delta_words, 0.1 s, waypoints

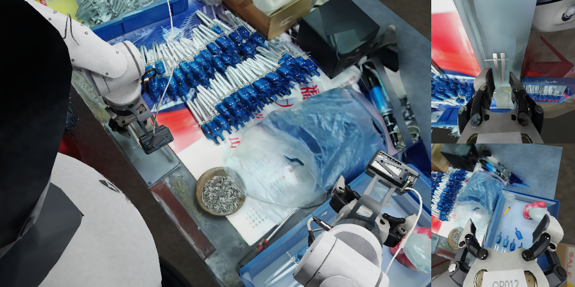R 274 729 275, 47 58 66, 80 3 -60, 126. L -193 919 520, 0 100 -1, -82 0 -57, 31. Camera 949, 0 88 47, 100 0 0

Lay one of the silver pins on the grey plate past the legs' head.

L left 10 up 20 away 40 cw 16 open 1
